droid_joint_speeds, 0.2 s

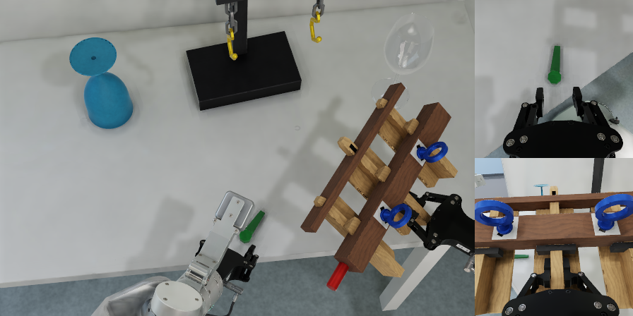R joints 52 70 -92 -84 79 -39 36, 463 -222 128, 58 81 1, 81 -58 0, 14. L joints -45 43 69 -118 -88 38 48, 437 36 51, 61 -36 -71, -51 -86 1, 36. Camera 93 53 1040, 45 -2 -89, -5 -100 0

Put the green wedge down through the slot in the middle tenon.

[0.00, 0.00, 0.00, 0.00, 0.00, 0.00, 0.00, 1.00, -0.01, -0.02, 0.00, 0.02, 0.00, 0.01, -0.02, 0.45]
